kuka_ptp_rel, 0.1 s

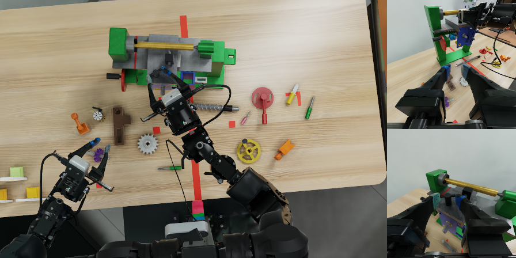R joints 22 3 -45 81 16 -18 -6, 414 68 274, 91 42 -4, 42 -91 -1, 31. L joints 19 -86 37 99 -56 -10 -40, 262 216 223, 77 -58 -27, -60 -80 0, 23. Camera 175 0 1470, 8 -1 -100, -9 -100 0

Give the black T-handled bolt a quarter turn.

R: PTP_REL {A1 0.32, A2 -1.54, A3 -1.66, A4 -0.94, A5 -0.67, A6 -5.11, A7 -0.13}
R: GRIP(0.0)
L: GRIP(23.7)
